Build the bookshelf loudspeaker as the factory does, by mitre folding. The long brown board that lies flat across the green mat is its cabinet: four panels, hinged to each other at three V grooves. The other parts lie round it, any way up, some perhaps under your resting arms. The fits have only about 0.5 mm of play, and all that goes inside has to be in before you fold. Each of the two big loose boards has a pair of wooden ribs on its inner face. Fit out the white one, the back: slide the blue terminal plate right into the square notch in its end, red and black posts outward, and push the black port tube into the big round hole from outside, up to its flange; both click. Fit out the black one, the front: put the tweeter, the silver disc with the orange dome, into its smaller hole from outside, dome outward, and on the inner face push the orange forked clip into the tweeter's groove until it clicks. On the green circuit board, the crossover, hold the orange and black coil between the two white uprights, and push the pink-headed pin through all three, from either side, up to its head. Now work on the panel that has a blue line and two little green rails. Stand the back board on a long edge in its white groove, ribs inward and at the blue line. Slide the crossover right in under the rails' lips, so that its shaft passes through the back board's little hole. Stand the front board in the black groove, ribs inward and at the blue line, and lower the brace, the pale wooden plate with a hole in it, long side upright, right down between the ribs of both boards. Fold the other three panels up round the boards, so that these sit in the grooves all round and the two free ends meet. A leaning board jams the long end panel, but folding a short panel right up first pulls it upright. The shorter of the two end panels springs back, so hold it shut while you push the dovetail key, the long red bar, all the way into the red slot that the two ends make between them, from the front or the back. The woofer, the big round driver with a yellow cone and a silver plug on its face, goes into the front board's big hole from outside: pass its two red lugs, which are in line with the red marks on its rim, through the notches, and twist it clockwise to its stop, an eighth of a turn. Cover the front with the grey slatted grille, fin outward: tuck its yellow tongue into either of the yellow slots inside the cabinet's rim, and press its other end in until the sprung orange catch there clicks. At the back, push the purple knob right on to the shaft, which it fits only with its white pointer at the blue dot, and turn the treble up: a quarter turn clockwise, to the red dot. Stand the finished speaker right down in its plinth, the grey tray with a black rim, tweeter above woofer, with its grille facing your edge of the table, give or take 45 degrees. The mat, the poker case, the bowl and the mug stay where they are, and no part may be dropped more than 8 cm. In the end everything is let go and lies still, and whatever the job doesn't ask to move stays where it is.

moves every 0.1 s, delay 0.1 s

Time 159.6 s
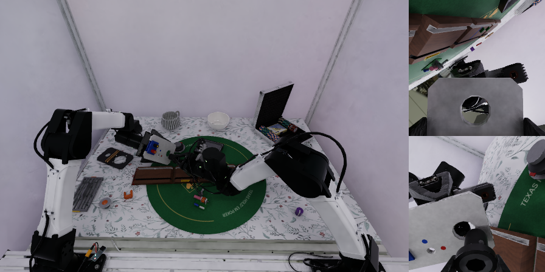C540 R469641381418516555534591524037 L461637385594524475535440572089

R498489499
R499492499
R499496499
hold
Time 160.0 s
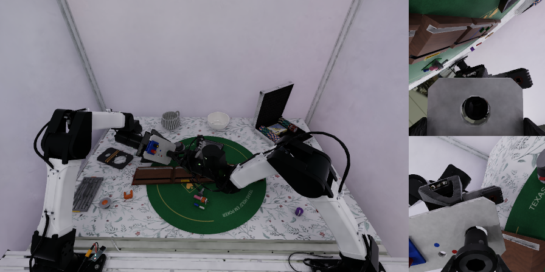C540 R468637381418514555532591525037 L461637385594524475535440572089

R500502500
R500502500
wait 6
R501501499
R502500499
R504501499
R506503498500499501500
R504503500
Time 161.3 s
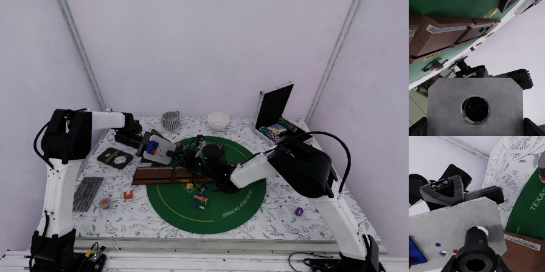C540 R468637381417514554532591526037 L461637385594524475535440572089

R500503500
R500504499
R500504500
R501504501
